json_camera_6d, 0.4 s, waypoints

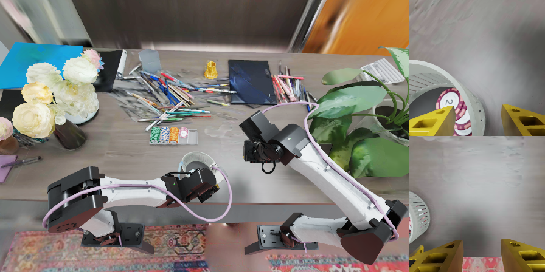R 167 57 740, -3 13 99, 100 0 3, 30. L 26 164 837, 49 -6 87, 55 79 -26, 38. Camera 869, 2 -52 -86
{"right": {"position": [0.167, 0.057, 0.740], "rotation": [-0.005, -0.991, 0.132, 1.000, -0.001, 0.028], "gripper": 0.030}, "left": {"position": [0.026, 0.164, 0.837], "rotation": [0.678, -0.606, -0.415, 0.552, 0.793, -0.256], "gripper": 0.038}}

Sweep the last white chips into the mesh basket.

{"right": {"position": [0.167, 0.057, 0.740], "rotation": [-0.004, -0.991, 0.132, 1.000, 0.000, 0.027], "gripper": 0.030}, "left": {"position": [0.012, 0.157, 0.790], "rotation": [0.677, -0.611, -0.410, 0.536, 0.791, -0.293], "gripper": 0.042}}
